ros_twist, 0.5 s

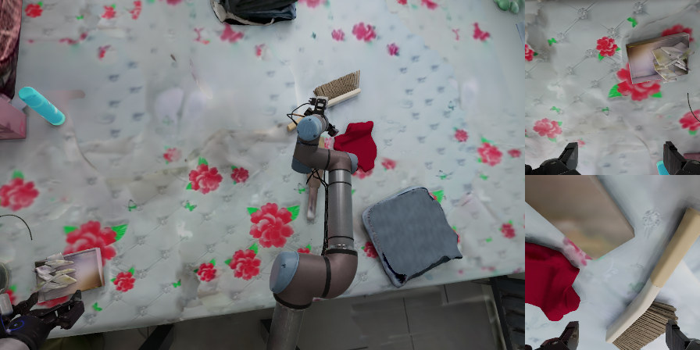R 975 -428 144, 46 -47 -75, 67 74 -5, 88. L 369 372 426, 48 1 -88, -1 100 1, 88. Camera 458 -4 1242, 25 -14 -96, -2 -99 14

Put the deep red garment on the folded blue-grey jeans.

right_twist: {linear: {x: -0.096, y: -0.264, z: -0.068}, angular: {x: 0.20, y: 0.42, z: 0.44}}
right_gripper: {position: 0.088}
left_twist: {linear: {x: 0.000, y: 0.000, z: 0.000}, angular: {x: 0.00, y: 0.00, z: 0.00}}
left_gripper: {position: 0.088}
